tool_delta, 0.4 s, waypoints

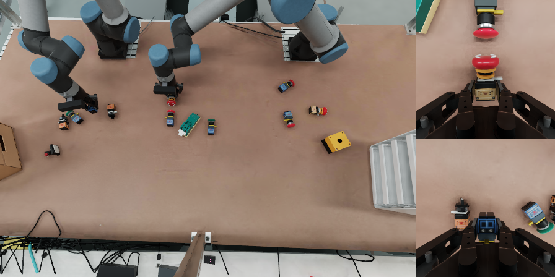R -559 846 434, 0 100 1, -98 0 -21, 29. L -195 896 530, -1 100 0, -100 -1 3, 34. Camera 937, -1 95 31, 100 2 0

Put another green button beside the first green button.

R502500495500500501472 L500499512501500499514
